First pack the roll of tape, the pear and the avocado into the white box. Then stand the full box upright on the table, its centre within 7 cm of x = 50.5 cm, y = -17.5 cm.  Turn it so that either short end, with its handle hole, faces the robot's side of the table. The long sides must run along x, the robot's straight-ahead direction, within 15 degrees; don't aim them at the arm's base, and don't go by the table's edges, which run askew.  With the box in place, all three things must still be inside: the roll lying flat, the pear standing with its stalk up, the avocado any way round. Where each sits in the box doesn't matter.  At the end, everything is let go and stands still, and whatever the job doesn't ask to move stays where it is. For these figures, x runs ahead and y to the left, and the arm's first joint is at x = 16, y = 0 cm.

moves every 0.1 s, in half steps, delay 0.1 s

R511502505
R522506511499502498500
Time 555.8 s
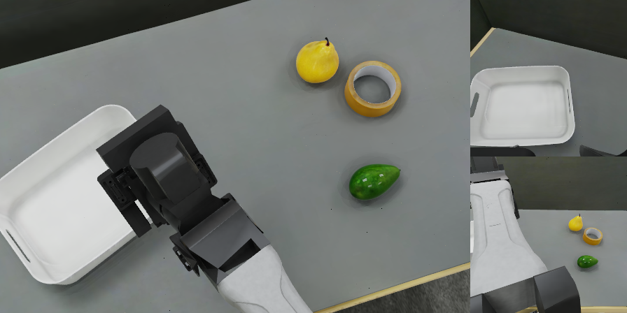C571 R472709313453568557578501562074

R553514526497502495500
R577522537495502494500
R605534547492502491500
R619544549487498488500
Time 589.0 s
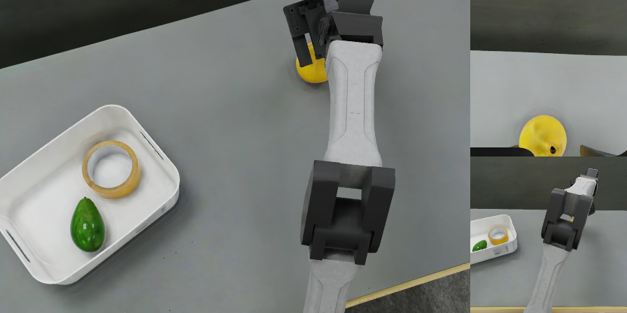C571 R538741386489580559594489532075

R487558488491502502500
R487556482489502501500
R487552482489502501500
R487546482489502501500
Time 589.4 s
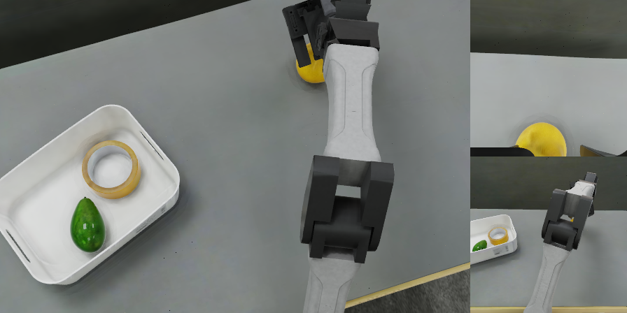C571 R538745388489578561594489531075

R489538482489502501500
R489534482489502501500
R489534482489502501500
R489534482489502501500
R489534482489502501500
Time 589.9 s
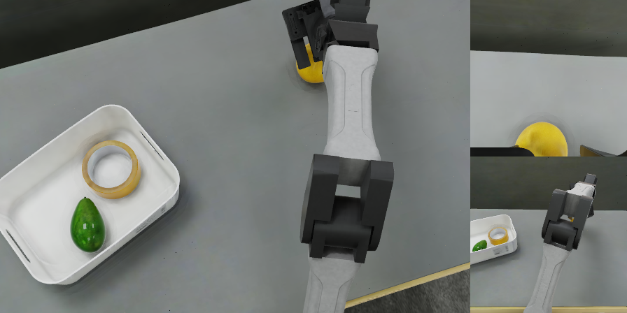C571 R538746387489579561594489531075

R490528485492502500500
R491520489
R495508496
hold
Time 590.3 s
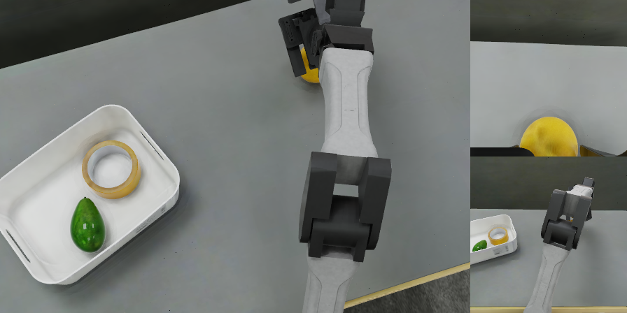C571 R537750385489581557594491531075

R501496502
R501496502
R501496502
hold
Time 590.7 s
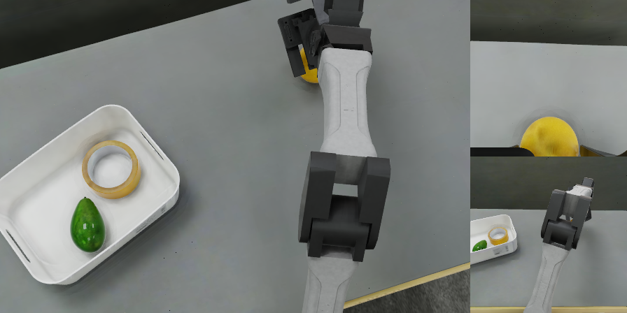C571 R537750385489581557595490531075

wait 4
R500496500500500500493
R500496500500500500493
R500496500500500500487
R500496500500500500493
R500484500502500501487
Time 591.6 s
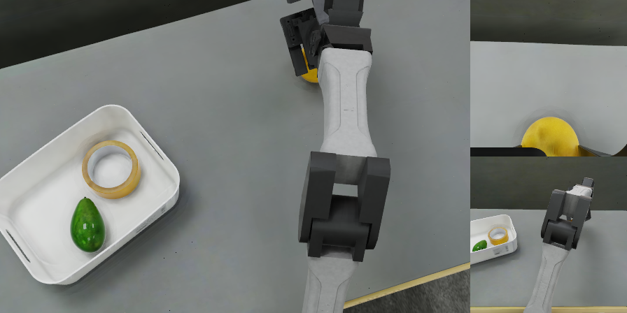C571 R537750385489581557595490531066

R500470500500500500487
R495432496502498501493
R489392501504496499487
R466360494511488499493
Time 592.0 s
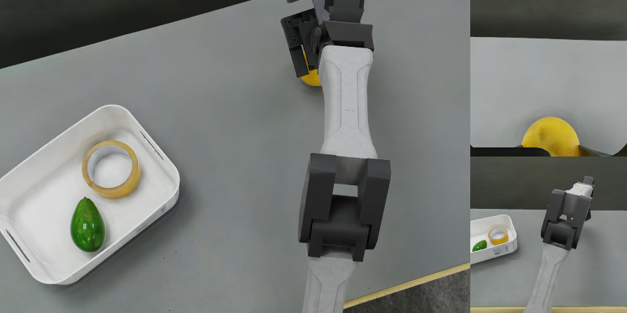C571 R536748383489584553595492531064

R441340487515480500493
R408358459513468500493
R384358447516458501490
R367376434518450501490
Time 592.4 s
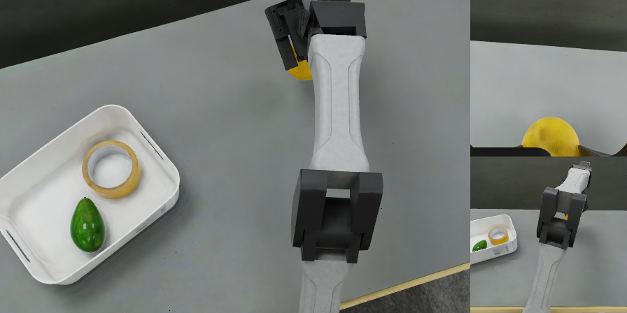C571 R527733378485585550592493540064

R360408422514446502490
R361448412508446502490
R362474410506446502490
R363482412505446504490
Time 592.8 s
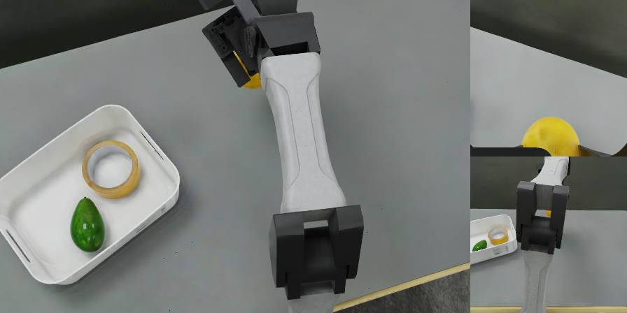C571 R504722366471583548578491562064

R363478412507446504490
R365472413509446505490
R365470413509446505490
R367470413508448507490
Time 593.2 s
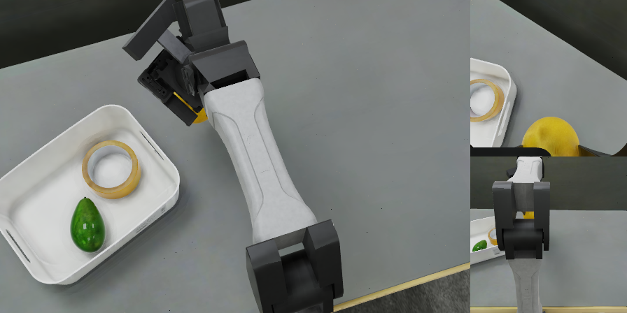C571 R480724352459584537557492582064

R367472413508448507490
R369474412507448506490
R369474412507448506490
R369476414507448506490
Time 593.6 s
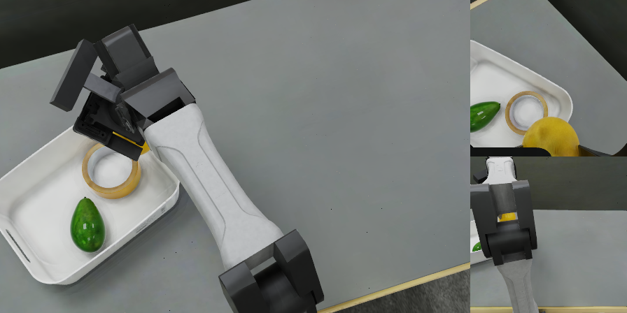C571 R457724337450583524532492594064

R366478417506448508490
R367484421505450506490
R371494423501450502490
R389494436501456504490
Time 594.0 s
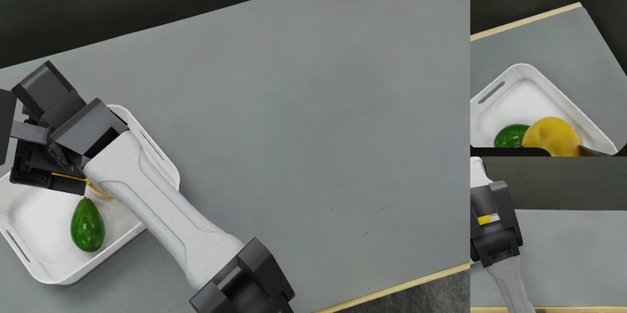C571 R434722323444582511506490599064

R405492447503462505490
R435488464503474505490
R454486478502480507490
R476484489501488504490
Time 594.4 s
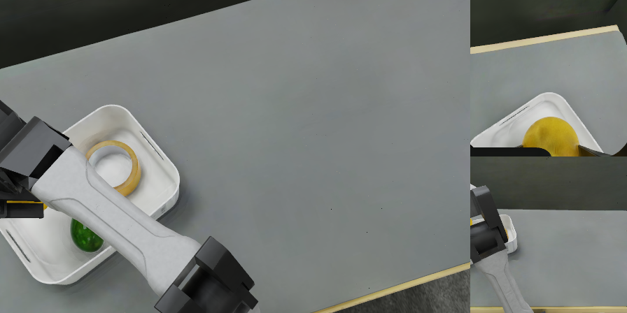C571 R420723314443582501488490599064

R487486496501492504490
R490488497501494504490
R492488498501494504490
R492488498501494504490
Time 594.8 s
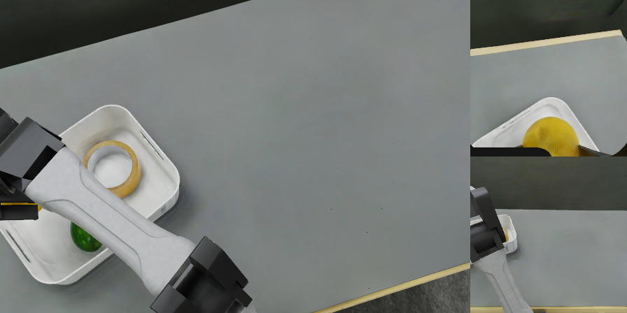C571 R418723313443582500486491599064

R492490498501494504490
R495492496501496504490
R497496497
R499496498500498500487
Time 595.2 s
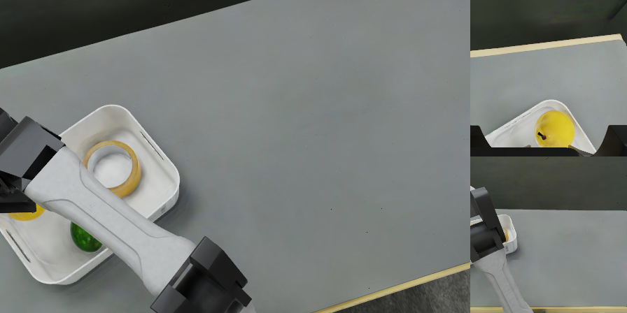C571 R417722313442581499485490598050

R500498500500498500487
R500498500502500501487
R500500500500500500487
R500500500500500500487
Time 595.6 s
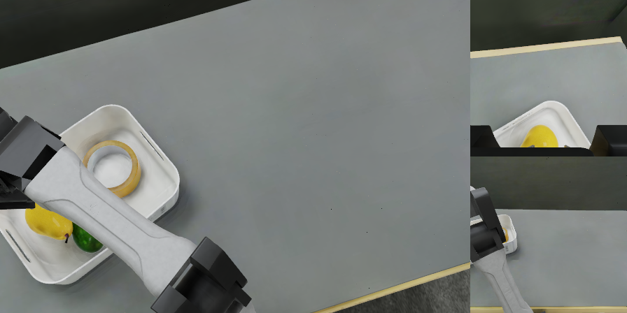C571 R417721313441581499484490598025

R500500500500500500491
R500500500500500500487
R500500500500500500493
hold
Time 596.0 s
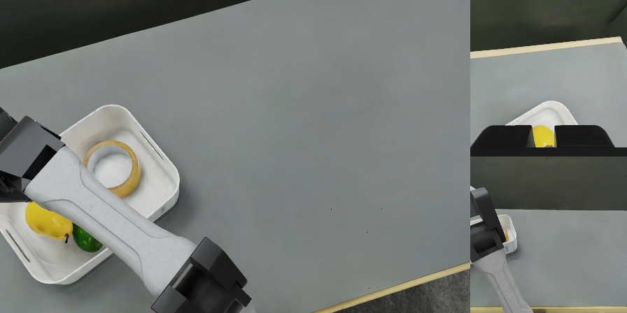C571 R417721313441581499484490598002

hold
hold
hold
R511504497501498498537
